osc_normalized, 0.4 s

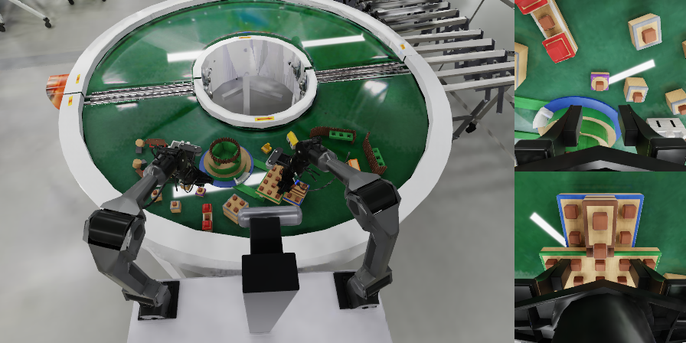R 356 -112 70, 13 19 -97, -85 52 -1, 77. L 347 205 101, 26 -9 -96, 31 95 0, 41. Camera -181 28 920, 57 -4 -82, -5 -100 1

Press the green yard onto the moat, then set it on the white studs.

[-0.003, -0.006, -0.081, -0.012, 0.027, 0.001, 0.16, 0.000, 0.000, 0.000, 0.000, 0.000, 0.000, 0.04]
